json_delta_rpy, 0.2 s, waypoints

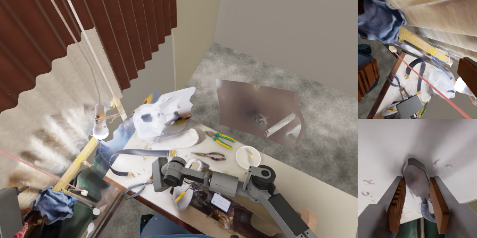R 345 113 18, -2 45 -89, -99 -10 -3, 20. L 219 493 362, 55 -3 -84, 84 6 54, 68. Camera 70 -23 1198, 45 0 -89, -4 -100 -2

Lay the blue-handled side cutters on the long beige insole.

{"right": {"position": {"x": 0.0, "y": -0.1, "z": 0.0}, "grip": 0.00}}
